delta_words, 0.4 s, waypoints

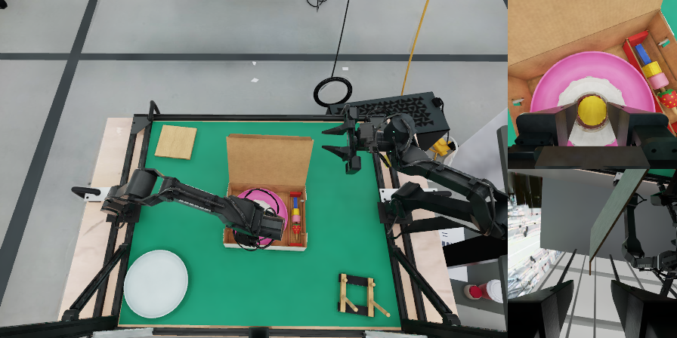R 199 741 417, -100 0 5, -5 16 -99, 39. L 8 936 262, 20 89 41, 90 -1 -43, 38. Camera 1012, -1 91 40, 100 1 0

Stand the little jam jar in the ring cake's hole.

R right 0 open 1 L open 12
